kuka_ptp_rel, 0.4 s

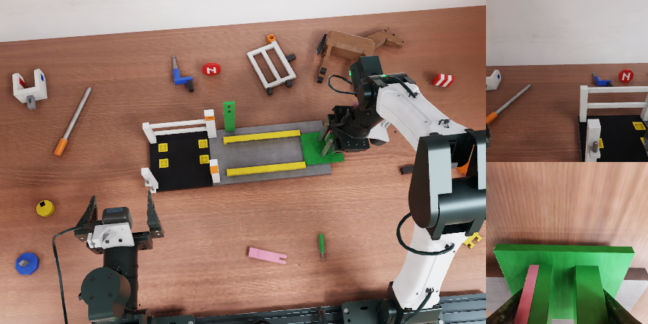R joints 2 121 84 -53 -16 89, 385 -188 39, -2 27 -96, -100 -5 0, 42. L joints 4 1 0 -5 2 3, 243 260 187, 99 3 -10, 3 -100 -4, 96. Camera 49 61 910, 33 -4 -94, -8 -100 1

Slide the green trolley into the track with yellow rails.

R: PTP_REL {A1 1.35, A2 -0.21, A3 -0.35, A4 0.51, A5 -0.12, A6 1.46}
R: GRIP(28.5)
